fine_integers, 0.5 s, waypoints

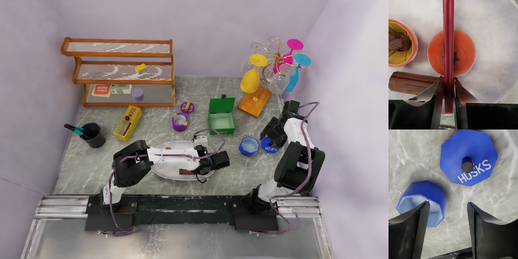R 286 -393 80, 26 -9 -96, -61 -79 -9, 51. L 169 -56 49, 53 7 -85, 12 -99 0, 11. Camera -156 5 976, 48 -4 -87, 0 -100 5
28617,-39335,7985,29357,-10159,4419,5123,16939,-5568,4873,-29805,-1738,-8548,1108

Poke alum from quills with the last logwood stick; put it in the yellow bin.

27571,-24594,17666,33335,-630,11564,5164,16576,-4639,8246,-29586,-1595,-8344,0
